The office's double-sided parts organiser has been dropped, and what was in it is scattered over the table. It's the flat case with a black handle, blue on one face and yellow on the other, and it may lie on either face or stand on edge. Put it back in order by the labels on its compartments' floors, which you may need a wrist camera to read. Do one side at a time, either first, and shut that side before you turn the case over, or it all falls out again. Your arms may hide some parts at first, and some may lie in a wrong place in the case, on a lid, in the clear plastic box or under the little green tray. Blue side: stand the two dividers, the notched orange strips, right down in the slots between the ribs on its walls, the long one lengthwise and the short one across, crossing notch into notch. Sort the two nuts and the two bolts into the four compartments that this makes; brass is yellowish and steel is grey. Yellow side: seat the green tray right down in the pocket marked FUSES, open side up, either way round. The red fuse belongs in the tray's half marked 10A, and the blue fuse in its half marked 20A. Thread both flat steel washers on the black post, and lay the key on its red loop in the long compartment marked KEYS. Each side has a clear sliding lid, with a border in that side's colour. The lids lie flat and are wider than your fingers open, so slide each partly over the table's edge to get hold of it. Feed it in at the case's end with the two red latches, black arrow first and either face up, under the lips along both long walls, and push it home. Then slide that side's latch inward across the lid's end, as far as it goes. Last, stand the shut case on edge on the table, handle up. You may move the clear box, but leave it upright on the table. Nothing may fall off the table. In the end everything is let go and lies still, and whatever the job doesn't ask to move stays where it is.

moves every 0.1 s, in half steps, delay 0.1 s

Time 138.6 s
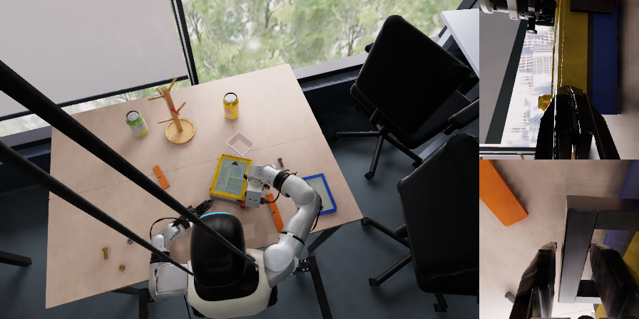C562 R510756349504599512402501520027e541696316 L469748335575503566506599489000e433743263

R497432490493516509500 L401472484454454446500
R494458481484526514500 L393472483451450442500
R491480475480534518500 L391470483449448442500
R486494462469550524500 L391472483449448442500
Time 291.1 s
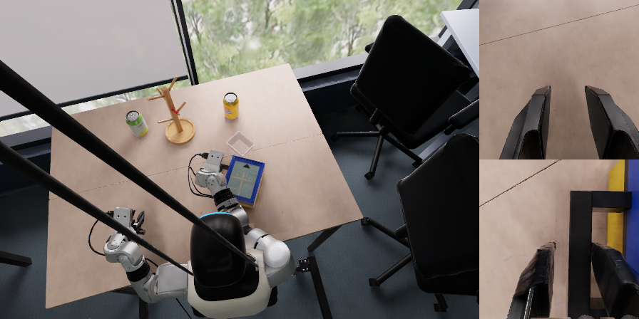C562 R473757364515586549596499472029e492717307 L409740323508554584600499491027e426740262

R506504503
R506502503
R504500502
R504500502
R504502502
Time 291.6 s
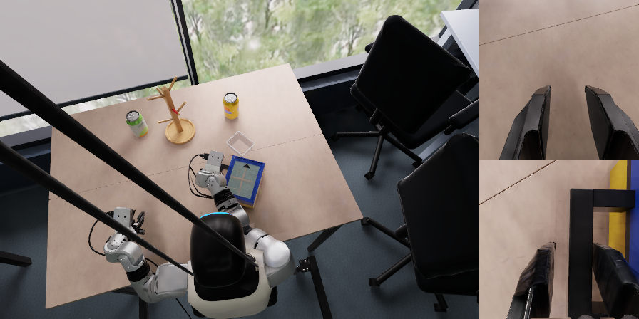C562 R474757364515586549596499472029e492718307 L409740323509554584600499491027e426740262

hold
hold
hold
hold
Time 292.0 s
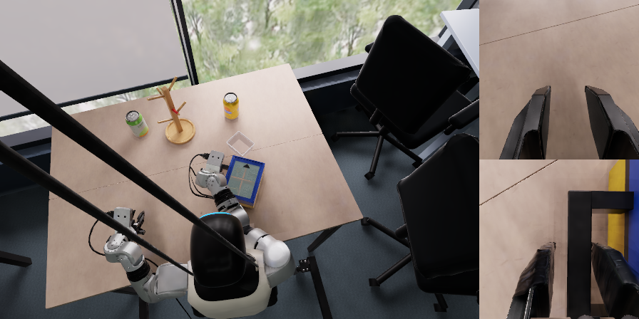C562 R474758364516586549596499471029e492718307 L409740323509554584600499491027e426740262

R502500498500502500472
R504500498500502500472
R500498500502500502484
R498498500502500502485
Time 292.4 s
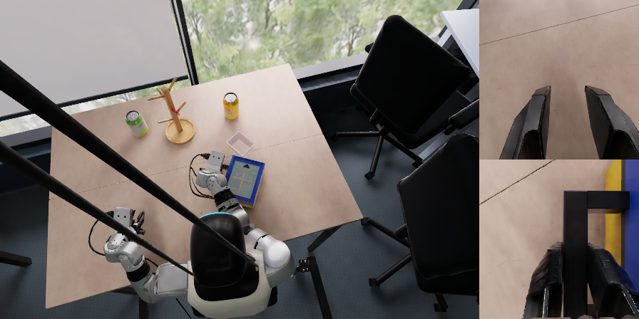C562 R474758364517586549595498470017e492718307 L409740323508554584600499491027e426740262

R498498500500500500485
hold
hold
hold
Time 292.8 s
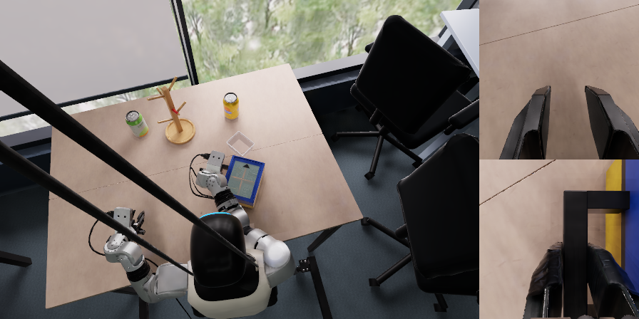C562 R474758364516585549595499470016e492718307 L409740323508554584600499491027e426740262

R496474500501498508490
R492448501505496513490
R485420504511492529490
R479402508515490540490
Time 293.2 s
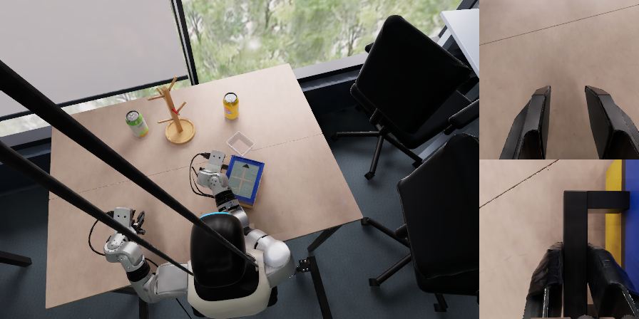C562 R473755363510587549596505472016e492719306 L409740323508554584600499491027e426740262

R485400510518490549490
R485406508518488551490
R483412506518486552490
R483418504516484554490
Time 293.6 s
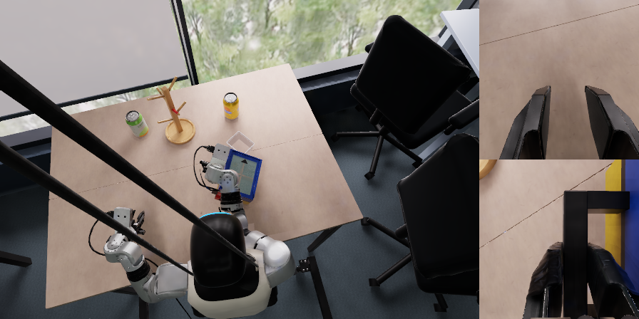C562 R470741364484582555592533478016e491719305 L409740323508554584600499491027e426740262

R485420504515484556490
R487418507515484558490
R489422507515484558490
R493426507515484558490
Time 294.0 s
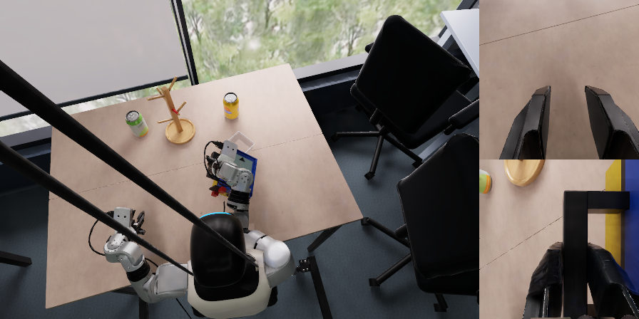C562 R469732364457571556579560485016e492719306 L409740323508554584600499491027e426740262

R495432505515484560490
R497432506515482560490
R499436508515482562490
R497442506513480564490
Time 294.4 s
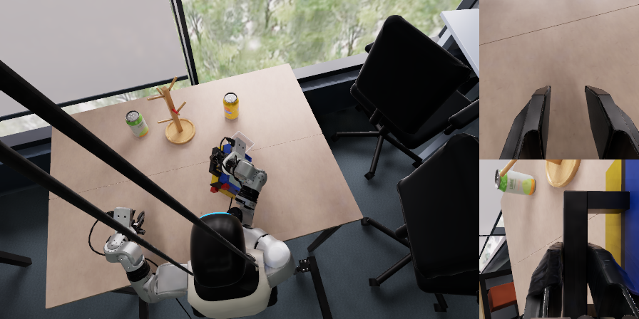C562 R471726366435553555558581490016e495719309 L409740323508554584600499491027e426740262

R497448508510480566490
R501454508508482565490e557528515
R505468509506482565490e569536510
R503478508504482565490
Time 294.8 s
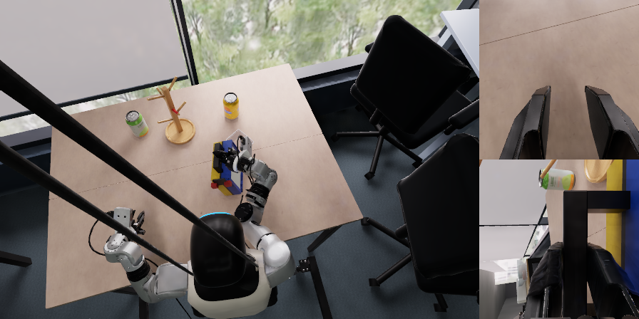C562 R474723368418527551528596495016e503721311 L409740323508554584600499491027e426740262

R493490505504484549490
R490500501502488532490
R488506499502494518490
R494512499501496510490
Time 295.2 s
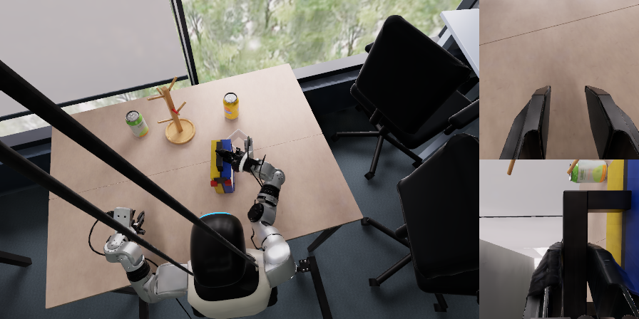C562 R474723369411505545504600498016e513725312 L409740323508554584600499491027e426740262

R494508499e515510496
R496506498
R496504500
R496504498
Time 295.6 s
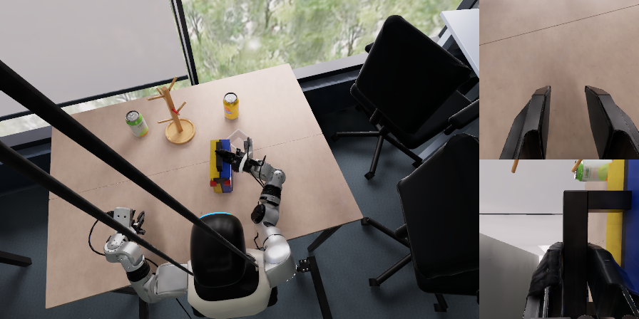C562 R474723369410501544501600500016e516726312 L409740323508554584600499491027e426740262

R498506498
R498504498
R498504498
R498504498
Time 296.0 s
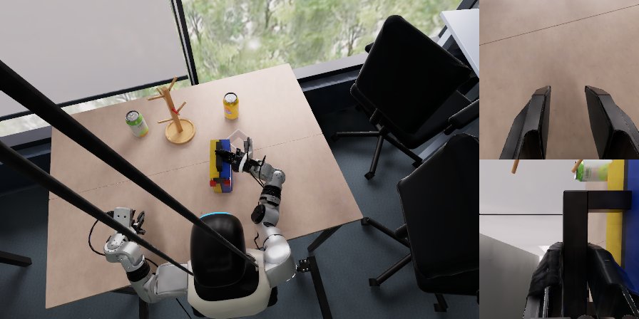C562 R474723370410501544501600500016e516726312 L409740323508554584600499491027e426740262

R498504498
R498504498
R498504498
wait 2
R500502500500500500514
R500502500500500500512
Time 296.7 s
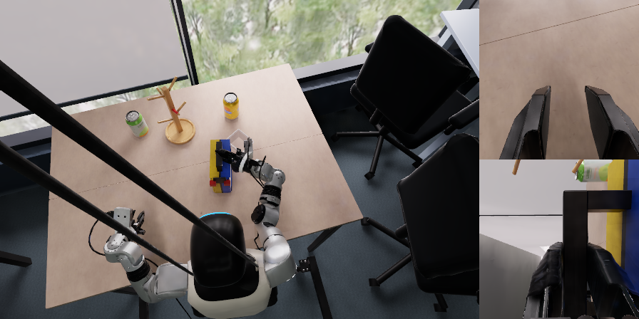C562 R474723370410501545500600499017e516727312 L409740323508554584600499491027e426740262

R500502500500500500510
R504494502
R504494502
R504494502
R504494502
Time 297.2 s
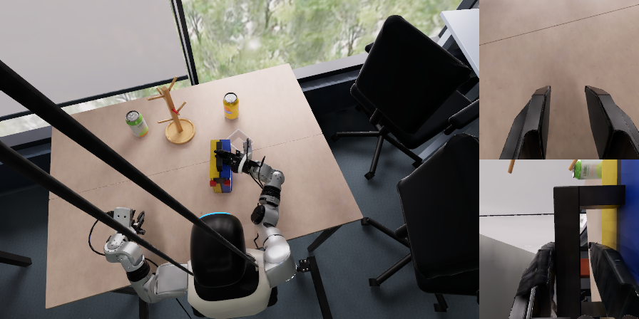C562 R473725369410501544500600497027e515727312 L409740323508554584600499491027e426740262

R504494502
R502494502
R502494502
R500496502
hold
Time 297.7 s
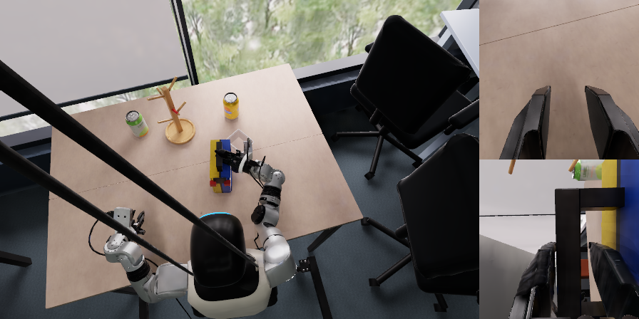C562 R474724369410501544500600498027e516727312 L409740323508554584600499491027e426740262

hold
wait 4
R500498500
R500496500
R529494495
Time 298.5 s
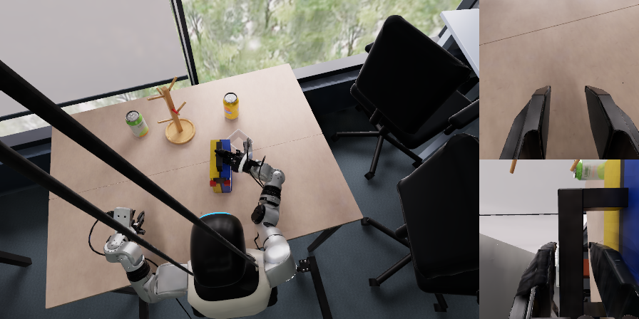C562 R474724369410501544501600498027e516727312 L409740323508554584600499491027e426740262

R557492493
R574492489506502501500
R574500489508504497500
R576522485527510479500e561526475
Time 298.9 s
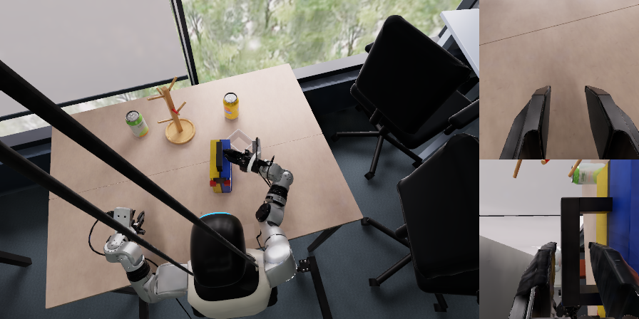C562 R482724369411503545503600499027e521727311 L409740323508554584600499491027e426740262

R586536486547516461500e576540457
R584536472559520443500
R573528462562520435500
R581514445558524432500
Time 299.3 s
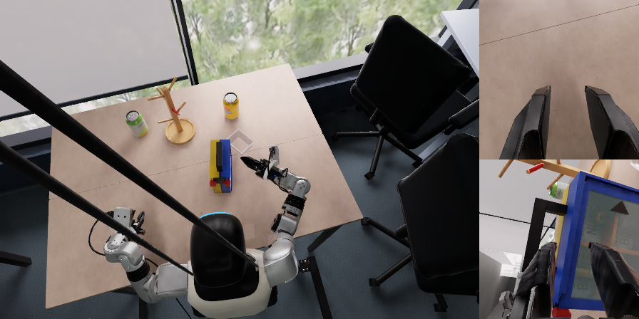C562 R498731365417512555528594521027e532733303 L409740323508554584600499491027e426740262

R590504434555528428500e569534395
R596496421545530425500e572520388
R597486413541528422500
R599488413530524421500
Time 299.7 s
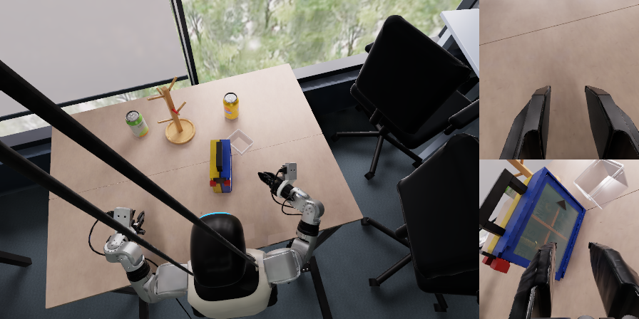C562 R515735353437529572569563535027e543738286 L409740323508554584600499491027e426740262

R616496421522524416500
R632522441508518412500e570440400
R644542461499512409500e565424407
R602526486501508440500
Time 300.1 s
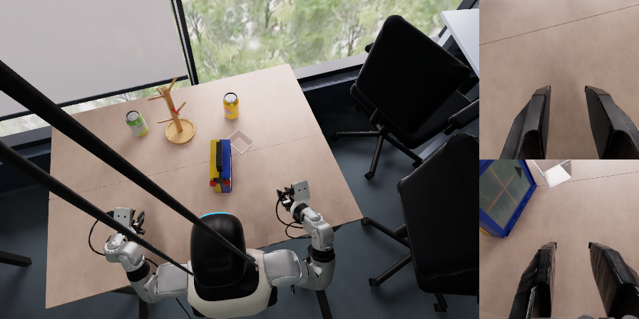C562 R533738339462548579592519533027e554733269 L409740323508554584600499491027e426739262

R552506500505506472500
R524496503505506493500
R520498498500506496500
R520498498500506496500
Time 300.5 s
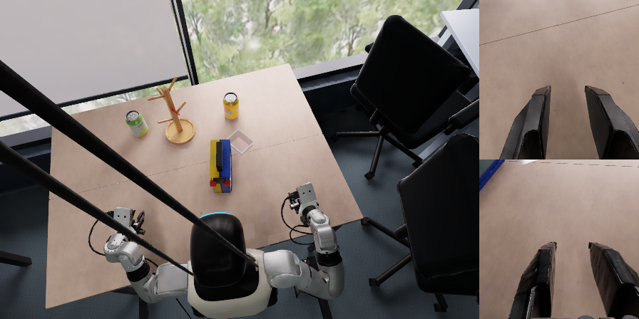C562 R540740338471553580594502533027e558728263 L409740323508554584600499491027e426739262

R520500498500506496500
R518498498500506496500
R512498499
R506498499
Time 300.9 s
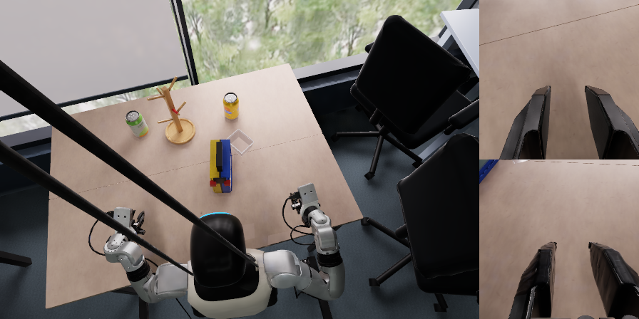C562 R542740338473553580595501531027e558727263 L409740323508554584600499491027e426739262

hold
hold
hold
hold
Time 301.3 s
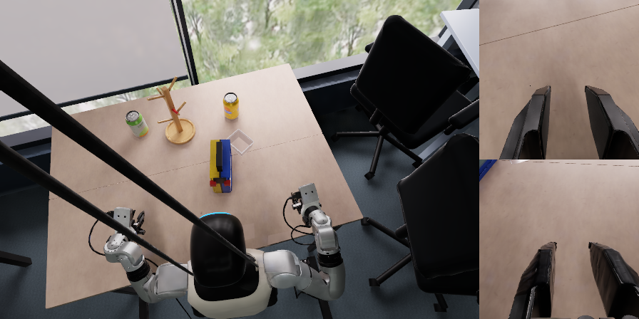C562 R543740338474553580595500531027e558727263 L409740323508554584600499491027e426739262

hold
hold
hold
hold
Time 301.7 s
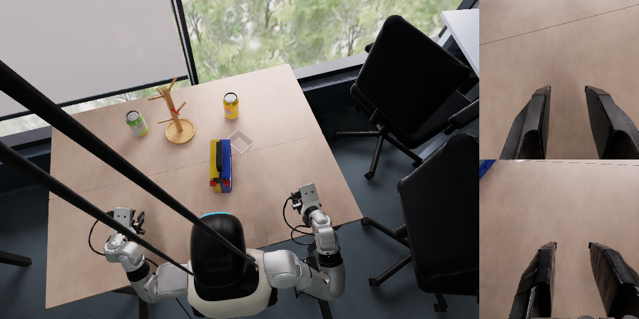C562 R543740338474554580595500531027e558727263 L409740323508554584600499491027e426739262

hold
hold
hold
hold
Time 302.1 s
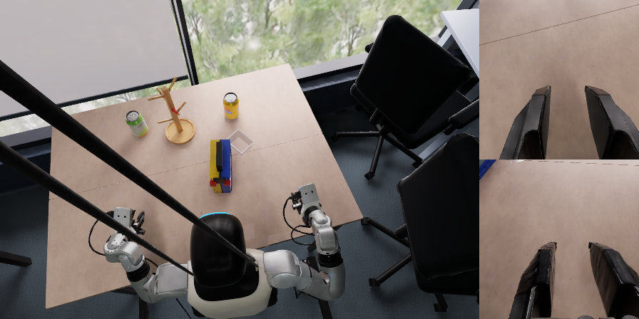C562 R543740338474554580595500531027e558727263 L409740323508554584600499491027e426739262

hold
hold
hold
hold
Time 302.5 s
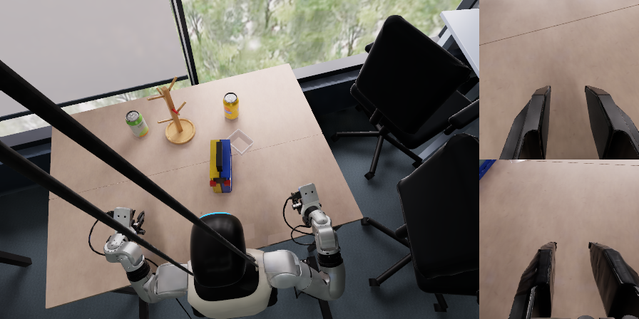C562 R543740338474553580595500531027e558727263 L409740323508554584600499491027e426739262

done
